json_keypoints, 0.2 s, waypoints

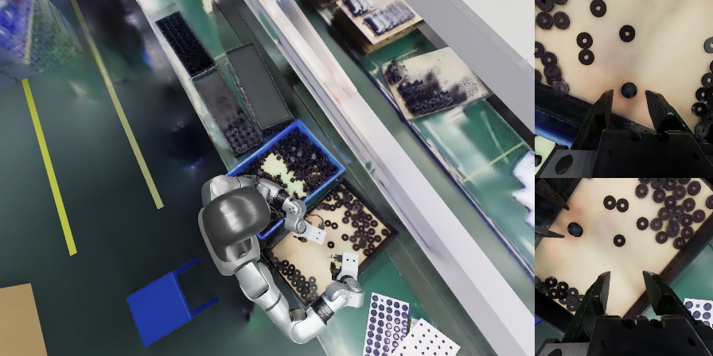R 269 -264 90, 24 32 -92, 78 -62 -1, 45. L 232 -118 45, 28 -37 -89, -81 -59 -1, 45. Camera 79 -69 984, 12 24 -96, 88 -47 0
{"right": {"points": [240.3, -301.8, 199.8, 244.1, -243.7, 90.0, 294.8, -283.8, 89.6]}, "left": {"points": [198.7, -73.6, 151.6, 205.5, -137.2, 44.9, 258.4, -98.6, 45.4]}}

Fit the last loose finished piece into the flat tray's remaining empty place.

{"right": {"points": [240.3, -301.8, 199.8, 243.6, -243.2, 90.1, 295.4, -284.2, 89.6]}, "left": {"points": [203.4, -81.5, 139.6, 204.3, -140.1, 29.8, 258.3, -101.6, 29.7]}}
